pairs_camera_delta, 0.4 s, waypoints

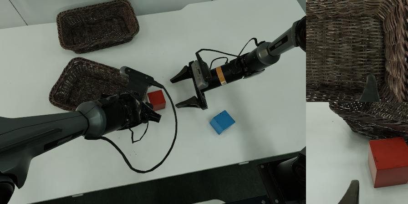R 78 -32 697, -87 32 38, -15 -89 42, 86. L -58 12 632, -1 -2 100, 94 35 2, 59. Camera 689, 0 -42 -91

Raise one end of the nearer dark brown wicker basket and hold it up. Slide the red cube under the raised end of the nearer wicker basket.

R: position x=-14 y=+6 z=+11 rotation rx=-0.1 ry=-2.0 rz=+1.9 grip=+1 | L: position x=+6 y=-3 z=+21 rotation rx=+0.6 ry=+0.2 rz=+0.7 grip=-1
